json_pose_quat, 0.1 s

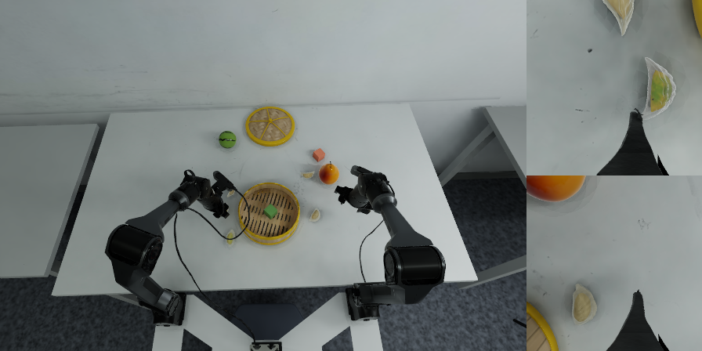R 285 -297 103, 19 -1 -98, -48 -87 -8, 54. L 306 158 64, 14 -13 -98, -71 -70 -1, 53. Camera -130 -6 996, 52 0 -86, -2 -100 -2
{"right": {"position": [0.285, -0.297, 0.103], "rotation": [0.019, -0.963, 0.254, -0.091], "gripper": 0.054}, "left": {"position": [0.306, 0.158, 0.064], "rotation": [0.034, 0.919, -0.383, 0.089], "gripper": 0.053}}

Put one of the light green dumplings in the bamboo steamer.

{"right": {"position": [0.286, -0.297, 0.103]}, "left": {"position": [0.307, 0.159, 0.060], "rotation": [0.039, 0.920, -0.380, 0.088], "gripper": 0.054}}
